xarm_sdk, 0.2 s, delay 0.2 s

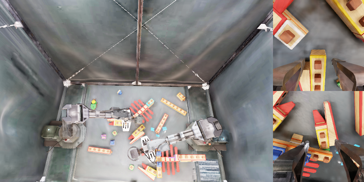R -110 -79 107, 0 -2 -100, 94 34 -1, 47. L 82 74 32, 0 -1 -100, -100 0 0, 54. Camera -220 17 1235, 43 -1 -90, 2 -100 2
right.set_servo_cartesian([-110.1, -79.5, 107.1, -179.7, 0.8, 109.8])
right.set_gripper_position(583)
left.set_servo_cartesian([82.2, 74.5, 32.3, 179.9, -0.8, -90.3])
left.set_gripper_position(665)

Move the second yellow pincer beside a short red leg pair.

right.set_servo_cartesian([-110.2, -79.4, 107.1, -179.6, 0.8, 109.8])
right.set_gripper_position(586)
left.set_servo_cartesian([83.4, 76.2, 18.6, 179.8, 0.2, -90.8])
left.set_gripper_position(153)
